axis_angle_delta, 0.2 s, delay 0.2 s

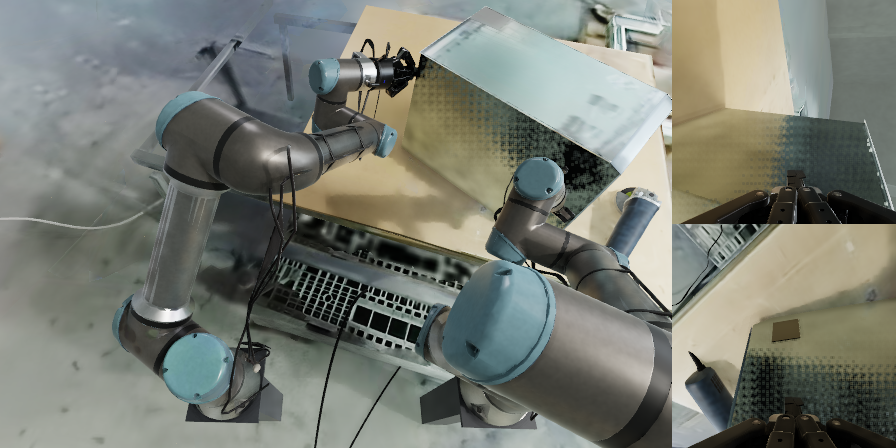R 394 -457 174, 35 -54 -77, 84 54 0, 0. L 753 -152 267, 48 -82 -32, 24 -23 94, 0. Camera -119 48 933, 51 1 -86, 2 -100 0

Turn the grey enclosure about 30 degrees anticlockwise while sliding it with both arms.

right position: 0.0 -0.8 -0.1; rotation: -0.15 -0.41 0.90 0.5
left position: -0.7 -0.6 0.3; rotation: -0.15 -0.53 0.83 0.9
